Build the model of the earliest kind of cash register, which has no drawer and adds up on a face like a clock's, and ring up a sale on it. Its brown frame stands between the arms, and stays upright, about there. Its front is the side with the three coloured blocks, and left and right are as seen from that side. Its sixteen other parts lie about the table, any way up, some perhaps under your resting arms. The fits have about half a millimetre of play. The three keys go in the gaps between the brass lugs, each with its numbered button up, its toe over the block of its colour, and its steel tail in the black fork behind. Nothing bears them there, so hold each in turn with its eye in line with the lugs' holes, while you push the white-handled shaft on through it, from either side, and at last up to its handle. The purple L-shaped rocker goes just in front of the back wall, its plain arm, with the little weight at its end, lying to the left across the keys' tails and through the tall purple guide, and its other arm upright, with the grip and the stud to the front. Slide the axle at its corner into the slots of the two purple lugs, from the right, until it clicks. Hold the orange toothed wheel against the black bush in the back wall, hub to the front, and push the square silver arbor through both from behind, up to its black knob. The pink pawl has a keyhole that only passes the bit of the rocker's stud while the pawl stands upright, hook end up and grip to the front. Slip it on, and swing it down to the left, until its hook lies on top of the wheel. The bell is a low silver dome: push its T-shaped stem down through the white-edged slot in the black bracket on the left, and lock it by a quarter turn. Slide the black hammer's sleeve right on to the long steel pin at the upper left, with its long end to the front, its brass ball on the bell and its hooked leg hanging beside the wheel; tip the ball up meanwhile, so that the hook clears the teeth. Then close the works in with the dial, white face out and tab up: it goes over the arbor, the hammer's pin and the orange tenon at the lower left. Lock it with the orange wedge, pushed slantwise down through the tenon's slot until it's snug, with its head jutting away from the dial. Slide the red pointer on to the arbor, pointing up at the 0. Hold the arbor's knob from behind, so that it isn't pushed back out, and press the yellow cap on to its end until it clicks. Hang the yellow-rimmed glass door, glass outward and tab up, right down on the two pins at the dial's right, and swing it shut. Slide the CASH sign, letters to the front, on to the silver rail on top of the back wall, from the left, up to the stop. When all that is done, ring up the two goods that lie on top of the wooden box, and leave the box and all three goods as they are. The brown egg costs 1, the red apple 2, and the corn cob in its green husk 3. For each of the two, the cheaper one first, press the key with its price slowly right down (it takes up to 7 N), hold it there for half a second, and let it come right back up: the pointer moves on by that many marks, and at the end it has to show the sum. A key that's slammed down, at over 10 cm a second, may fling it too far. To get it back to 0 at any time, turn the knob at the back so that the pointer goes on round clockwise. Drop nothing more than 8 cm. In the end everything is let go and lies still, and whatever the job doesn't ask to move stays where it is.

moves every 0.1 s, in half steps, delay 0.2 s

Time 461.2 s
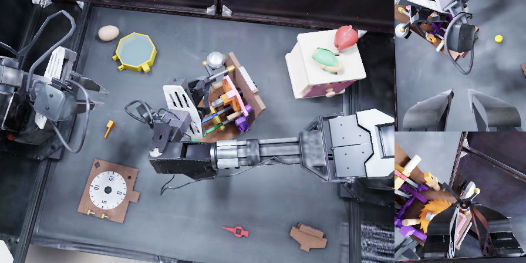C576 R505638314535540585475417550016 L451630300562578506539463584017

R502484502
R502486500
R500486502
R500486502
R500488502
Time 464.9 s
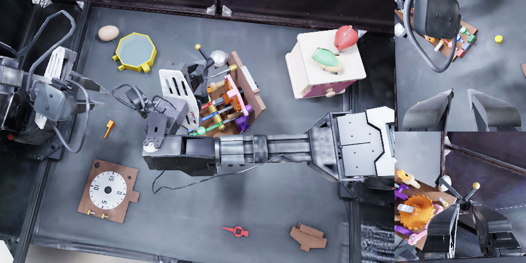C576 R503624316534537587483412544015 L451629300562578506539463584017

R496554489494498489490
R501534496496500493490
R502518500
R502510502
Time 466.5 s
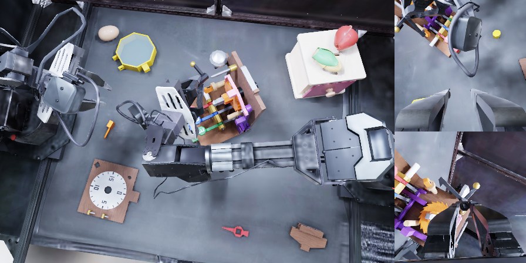C576 R501635314532538587477414546015 L452632303554584501543471586026

R472468486513486514490 L552496532455504491500
R473466489512486516490 L562494530459508480500
R473464489512486516490 L565492527460510474500
R482468492509490512490 L568492522461512470500
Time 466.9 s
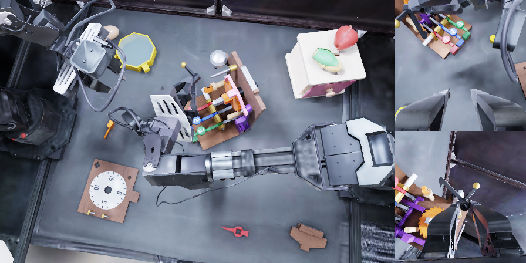C576 R496633312524533591479410538015 L458634310551584481546492588027

R492472491504494507490 L566492521461512472500
R496476493501496506490 L566492521461512472500
R499476494501498506490 L563490519463512473500
R499474494501498506490 L544490515475508479500
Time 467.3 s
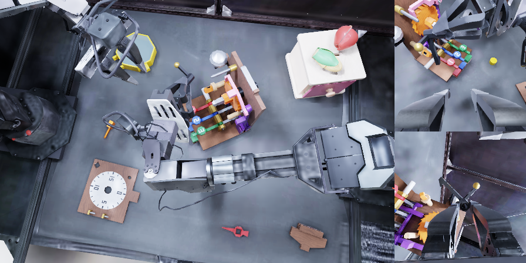C576 R493632312518530594481408533015 L470635315560569459554503584027

R499476494 L537486510480506482500
R499480496 L532488507480506484500
R500490498 L530488508480506484500
R500496498 L525486511484506485500
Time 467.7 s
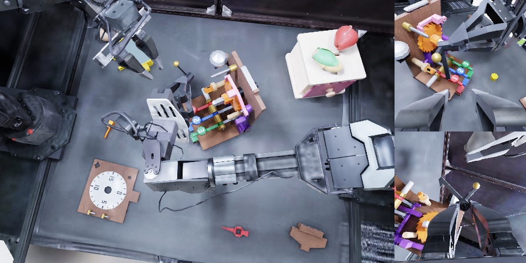C576 R493630311517530594482407533015 L478635317564555446560509580027

L521486510487504488500
L516484507490502490500
L515484505492502490500
L513486505492504490500
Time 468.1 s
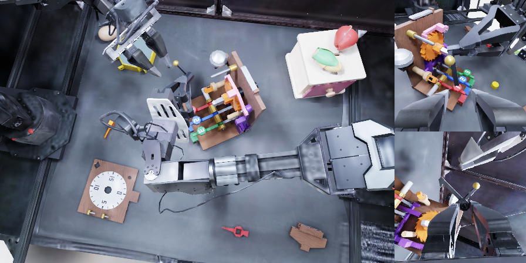C576 R493629311517530594483407533015 L482635319565547440563512577027

L513486505492504490500
L514484507492502490500
L507484505494500491500
L502484502496500493500
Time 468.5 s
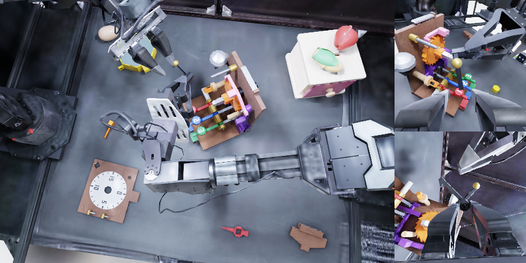C576 R493629311517530594483407533015 L484636319565542436565513575027

L500484500499500494500
L500484500
L500484500
L500484498
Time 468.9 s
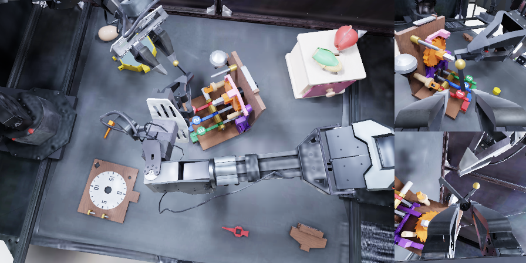C576 R493629311517530594483407533015 L485636320565540436565513574027

L500484500
L498486500
L498490500
L500494500
hold
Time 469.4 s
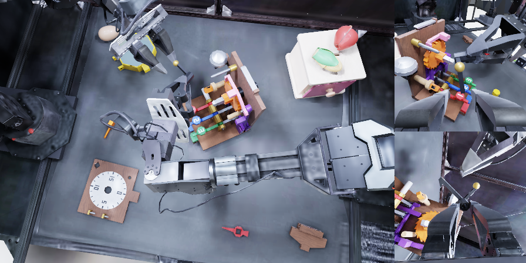C576 R493629311517530594483407533015 L485634320566539435565513574027

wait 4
L512508487
L522514477
L521516473
L518520471
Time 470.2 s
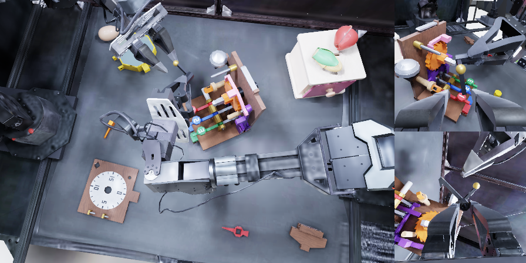C576 R493629311517530594483407533015 L486634320567539437565511575027

L516522478
L514524479495500503500
L511522483
L508522482
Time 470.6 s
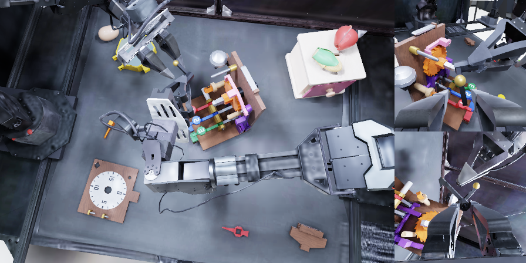C576 R493629311517530594483407533015 L490634316567539437565510575027

L508524482497502505500
L508524480497502505500
L506522482497502505500
L503520485495500505500
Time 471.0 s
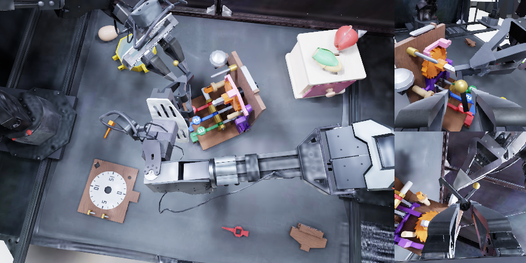C576 R493629311517530594483407533015 L492635315567538437565510575027

L500516490
L498516492
L498516490
L496516491
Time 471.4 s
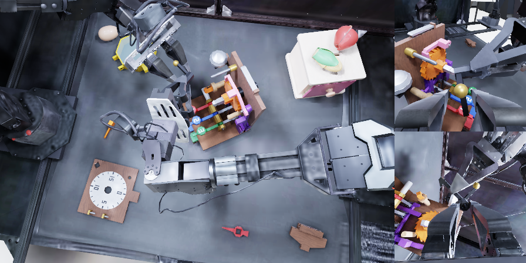C576 R493629311517530594483407533015 L493636314568538437565510576027

L496516493497502505500
L497512495
L497508495
L497504497
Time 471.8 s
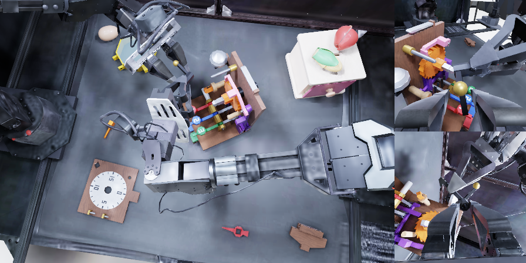C576 R493629311517530594483407533015 L493637313567538437565511575027

hold
L500502498500500500473
L500500498500500500473
L500500500500500500486
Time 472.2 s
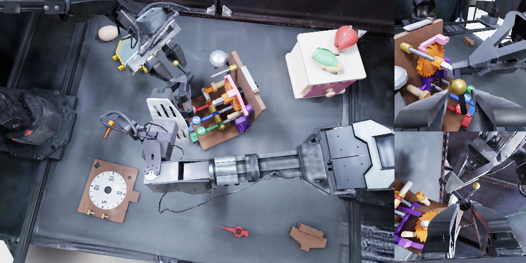C576 R493629311517530594483407533015 L493638313566539436565512575020

L500498500500500500495
L500498502500500500495
L500500500500500500495
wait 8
R500500500500500500515
R500500500500500500515
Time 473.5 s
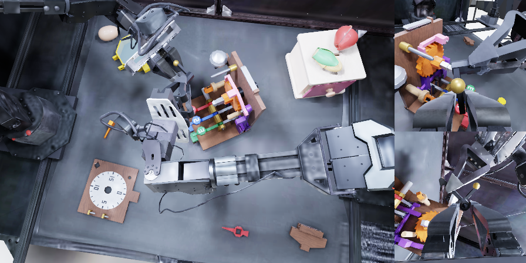C576 R493629311516530594483407533015 L493638313566539436565513575005

R500500500500500500512
hold
hold
hold
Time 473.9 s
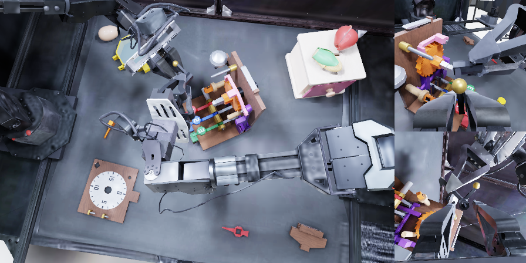C576 R493629311516530594483407533029 L492638312566539436565512575005

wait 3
R497500497497490503500
R496500499493482508500
R490498494490476510500
R490500492488474509500
R490502490488472509500
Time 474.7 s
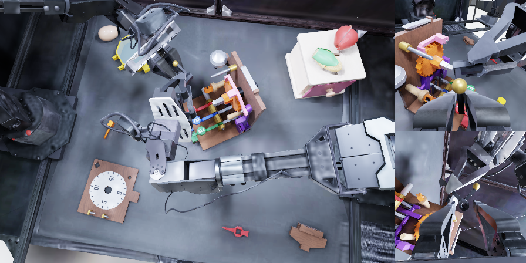C576 R493629311510532594483407533029 L492638312566539436565512575005

R492506491490472508500
R494506493493482506500
R497506495497492503500
R497506495
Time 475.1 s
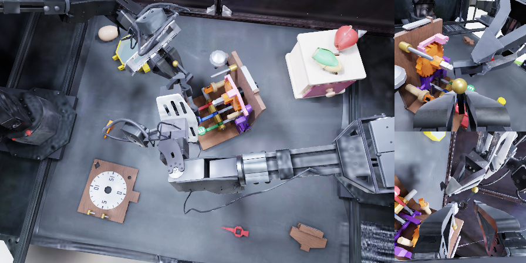C576 R491628311494538592483408537029 L492638312566539436565513575005

R499506494
R499504494
R497502495
R500504498
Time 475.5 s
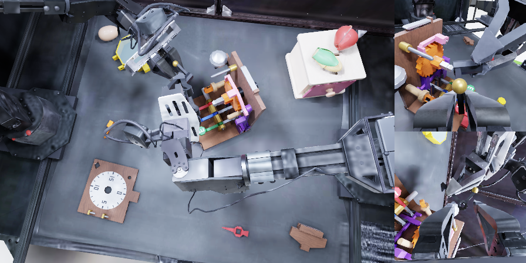C576 R491629311492539592483409537029 L493638312566539436565513575005

hold
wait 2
R500502498498494498500
R500502500498488498500
R498498502500490500500
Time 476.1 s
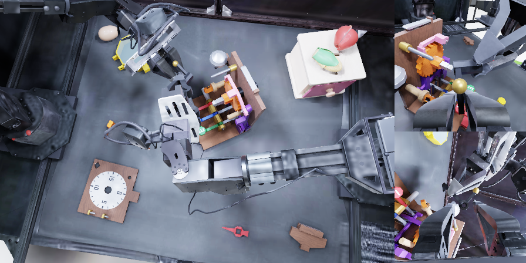C576 R491629310491539592483409537029 L493638312566539436565513575005

R498496502
hold
R501498504
R500498502
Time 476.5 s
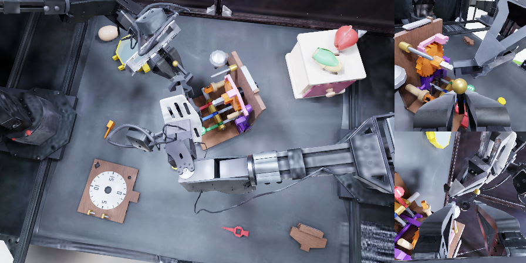C576 R491629310487540591481409537029 L493638312566539436565513575005

R500496502
R500494502
hold
hold
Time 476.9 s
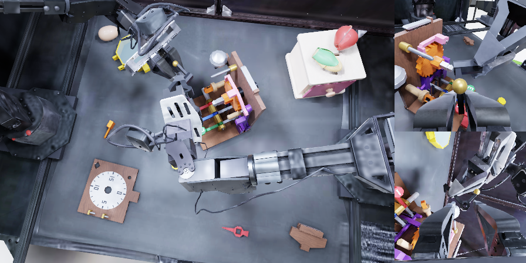C576 R491629310486540591481409537029 L493638312566539436565513575005

hold
R500502502500500498477
R500502502500500498477
R500500502500500500488
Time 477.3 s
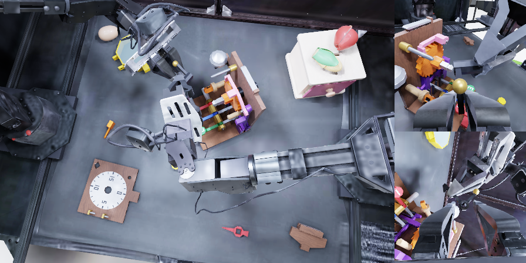C576 R491629310486539591481409537024 L493638312566539436565513575005

R500502502500500500492
R500500502500500500492
R500502500500500500492
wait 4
L500498502500500500514
L500500500500500500514
L502498502500500500511
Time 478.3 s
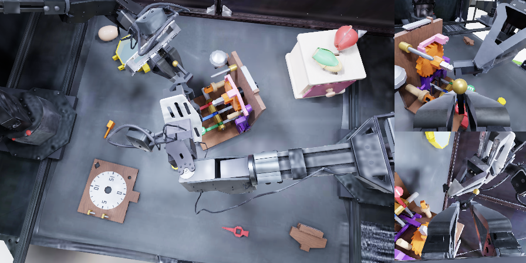C576 R491629310486539591481409537015 L493638312566539436565513575006

hold
hold
hold
hold
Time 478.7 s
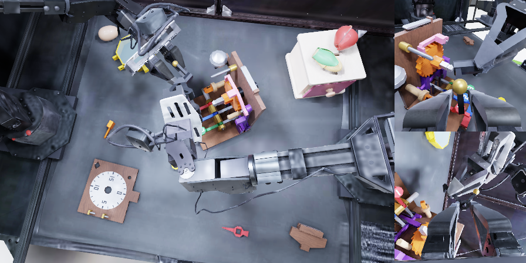C576 R491629310486540591481409537015 L493638313566539436565512575017

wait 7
L491496506
L485492514
L471484527
L462476543
L462472543
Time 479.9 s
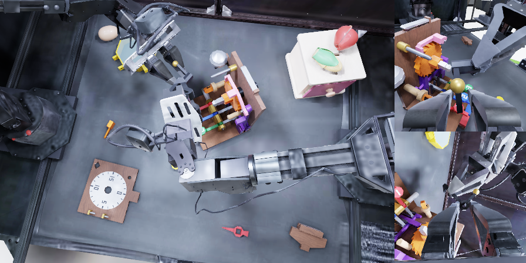C576 R491629310486540591481409537015 L491638313565539435566513574017

L470476533
L476482524
L481482518
R507504503499512494490 L479480525
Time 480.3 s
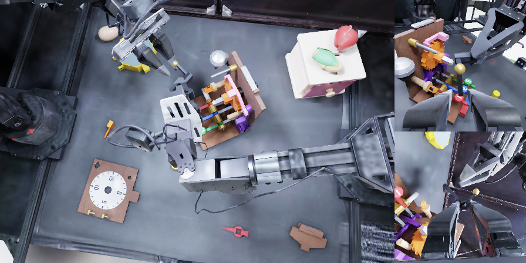C576 R491629310486540591481409537015 L486635318565539435566514574017

R511508504497524488490 L472476531
R513518505498530482490 L474478530
R514524507498532480490 L479482525
R514526507498534480490 L486488513
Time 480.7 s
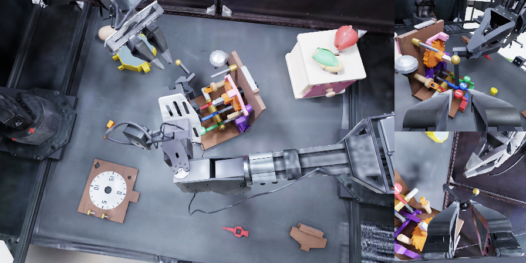C576 R493628310495540591481410538015 L482633322565538435566514574017

R516526507498534480490 L494490510
R516526507498534482490 L497490507
R513524505498532482490 L497492507
R509520504497522486490 L497492507
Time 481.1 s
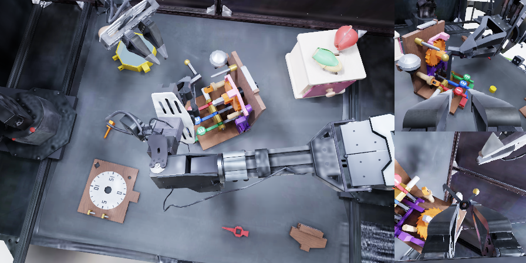C576 R496631311518540590479412543015 L480632323565538435566514574017

R509518504498516490490 L497492505
R507516505498514492490 L497494507
R507514503498512492490 L499496504
R507514505498510492490
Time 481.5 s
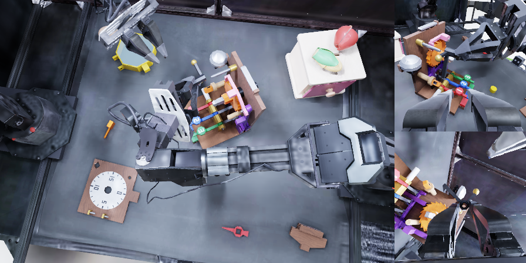C576 R498633312533538587479414546015 L480631324566539435566513574017

R510512506499508494490
R508512507497504497490
R508510509
R507510503
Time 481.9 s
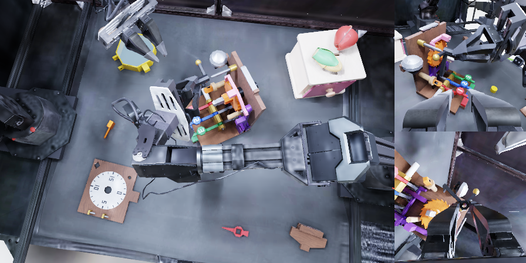C576 R500634312539537584479414547015 L480631324566538436565512575017

R505506503
R503500503
hold
R500496502
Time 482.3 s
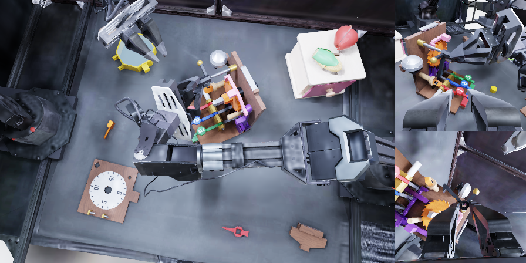C576 R501635313540537584478415548015 L480631324566538436565512575017

R500496502
R500496502
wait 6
R502498500
R504498501
R507500503
R509502502
R509506502
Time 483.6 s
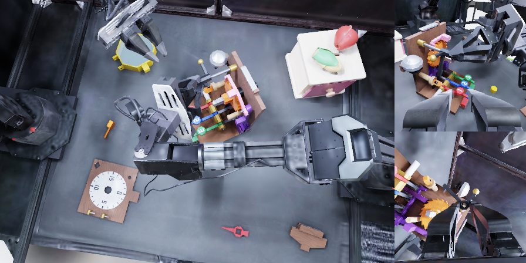C576 R501634313539538584479415549015 L480631324566538436565513575017

R509506504
R509506504
R509506504
R507504505
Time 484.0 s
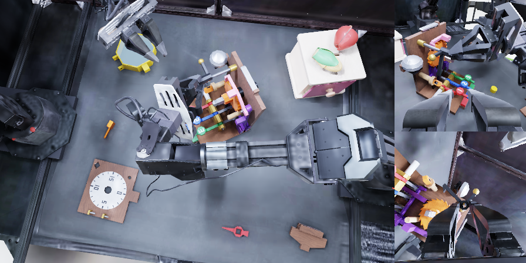C576 R501634313538539584479415549015 L480631324566538436565513575017

R505504505
R505504505
R505504505
hold
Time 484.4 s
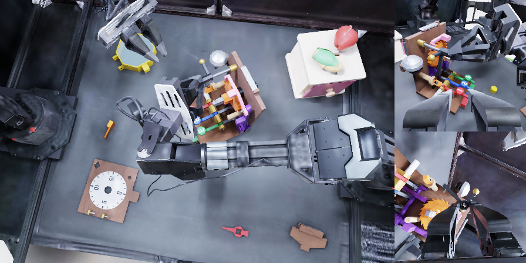C576 R502634313539539584479415549015 L480631324566538436565513575017

hold
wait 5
R502500502
R505500503
R507500505
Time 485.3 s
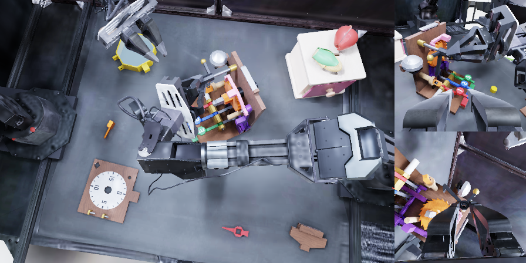C576 R503635314539538584479415549015 L480631324566538436565513575017

R507500505
R507498505
R507500503
R507500505
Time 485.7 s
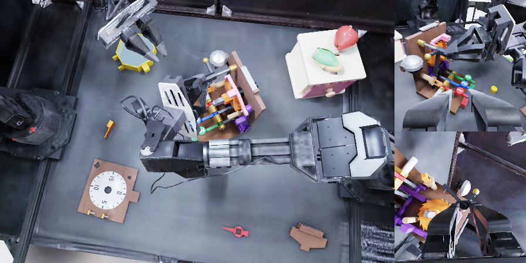C576 R504635314540538584479415548015 L480631324566538436565513575017

R507500505
R505500503
hold
hold
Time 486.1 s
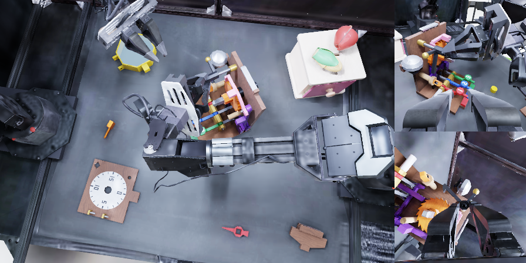C576 R505635315540538584479415548015 L480631324566538436565513575017

hold
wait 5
R505500503
R507500505
R509502504502502500490
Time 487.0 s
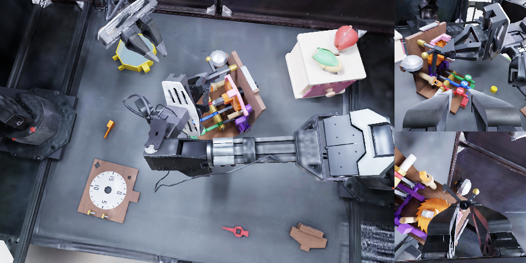C576 R505635315539538584478415549015 L480631324566538436565513575017

R511500506
R512502508
R512500508
R512500508
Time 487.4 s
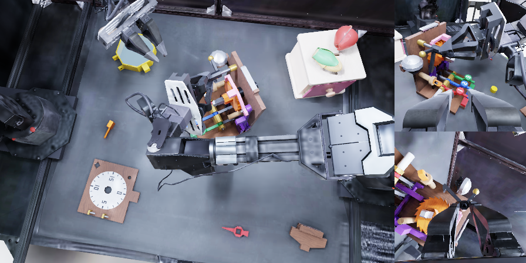C576 R507635316540537584479415548015 L480631324566538436565513575017

R512500508
R514500507502502498490
R514502509
R511500506
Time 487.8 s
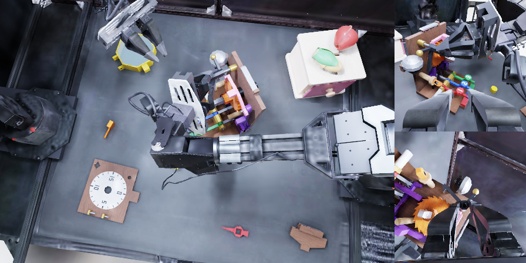C576 R508635317539537584479415548015 L480631324566538436565512575017

R510500506
R509502504
R505502505
R505500503
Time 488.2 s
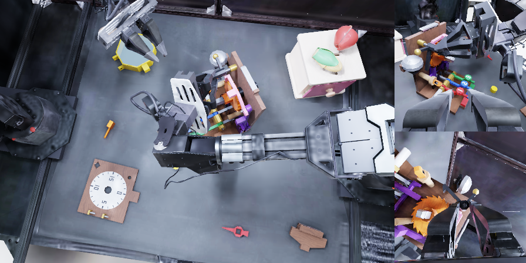C576 R509635317539537584478415547016 L480631324566538436565512575017

hold
hold
hold
hold
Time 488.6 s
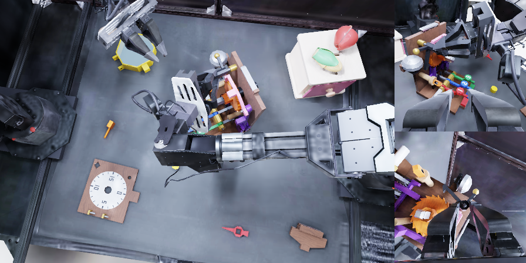C576 R510635317540537584478415548016 L480631324566538436565512575017

R505502503
R507500503498500498490
R509500504
R510500506
R510498506496498501490
R510500506494498499490
R509500504
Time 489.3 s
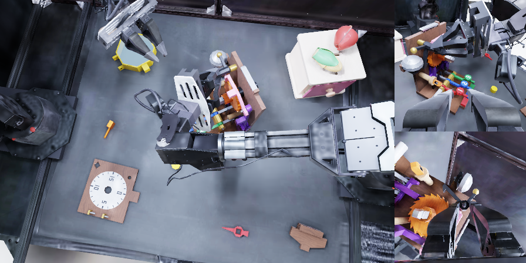C576 R512635318541537584478415548016 L480631324566538436565512575017

R505500505
R505500505
R505500503
R505500505
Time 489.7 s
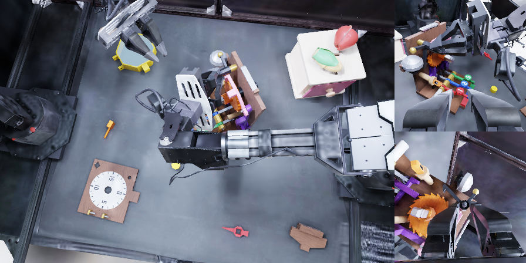C576 R512635318539539583477416550016 L480631324566538436565513575017

R505500503
R505500503
R505502503
R505498503
R505500503
R505500503
R505500503
R503498503
R505500503493502495490
R505502503484502493490
R505500503478502493490
R505500503476502491490
R505500503484504493515
R505498503493504497515
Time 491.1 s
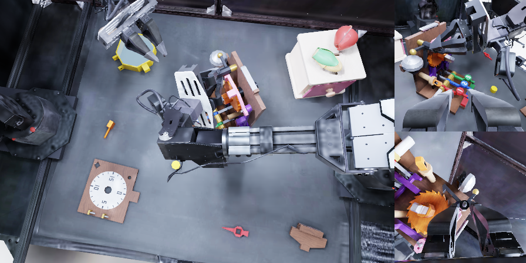C576 R512635318540544580472422557015 L480631324566538436565513575017

R502500502498504500511
R489502486
R484504481498496502500
R484504481498494502500
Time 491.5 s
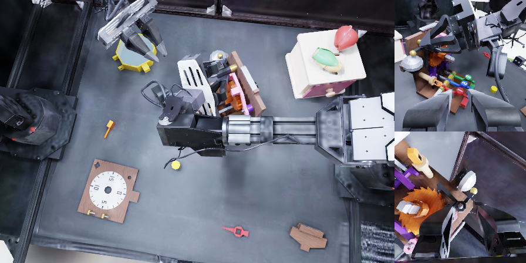C576 R515634321545546576472426561029 L480631324566538436565513575017

R486506483498494502500
R488506484
R491506488
R495506495
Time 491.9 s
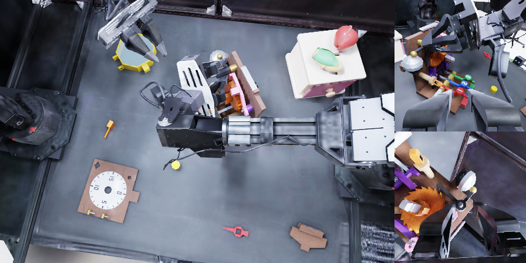C576 R514634320544547576473426561029 L480631324566538436565513575017

R498504498
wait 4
R494496489
R487490478
R485484470
